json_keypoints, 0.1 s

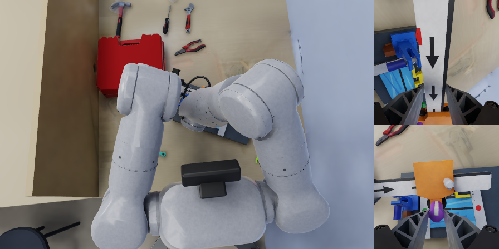R 374 -54 180, 44 -20 -87, -49 -87 -4, 16. L 446 8 169, 22 -58 -78, 79 -36 49, 26. Camera 22 50 1057, 30 -3 -95, -10 -99 0
{"right": {"points": [321.0, -29.5, 284.3, 382.9, -38.2, 180.3, 365.3, -69.8, 178.7]}, "left": {"points": [419.5, 78.0, 262.6, 463.7, -0.2, 179.8, 427.3, 16.5, 157.3]}}

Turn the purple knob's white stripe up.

{"right": {"points": [319.5, -29.7, 283.7, 377.6, -46.9, 179.6, 368.9, -64.9, 179.6]}, "left": {"points": [420.2, 77.8, 262.9, 454.6, 4.1, 174.1, 438.7, 11.3, 164.2]}}
